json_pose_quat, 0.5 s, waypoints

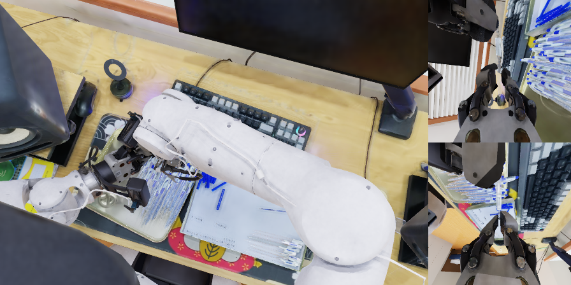R 363 16 136, 0 0 -100, 98 -20 0, 4. L 373 97 108, 78 -59 -23, -39 -17 -91, 8. Camera 205 -112 958, 25 8 -96, 31 -95 0
{"right": {"position": [0.363, 0.016, 0.136], "rotation": [0.001, 0.773, 0.634, -0.001], "gripper": 0.004}, "left": {"position": [0.373, 0.097, 0.108], "rotation": [0.169, -0.474, 0.623, -0.599], "gripper": 0.008}}

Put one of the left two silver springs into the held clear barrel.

{"right": {"position": [0.364, 0.024, 0.134], "rotation": [0.002, 0.774, 0.633, -0.001], "gripper": 0.017}, "left": {"gripper": 0.000}}
